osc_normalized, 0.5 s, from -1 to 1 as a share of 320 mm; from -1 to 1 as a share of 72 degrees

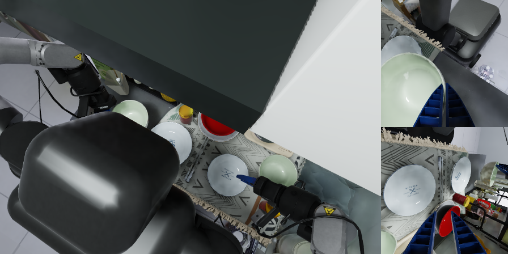R 229 -253 187, 4 72 -70, -5 70 72, 26. L 175 266 149, -32 -45 -83, -59 78 -20, 4. Camera 89 -132 963, 26 15 -96, 50 -87 0

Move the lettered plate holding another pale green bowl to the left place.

[0.017, -0.252, -0.036, -0.134, 0.034, -0.088, 0.48, 0.000, 0.000, 0.000, 0.000, 0.000, 0.000, 1.00]
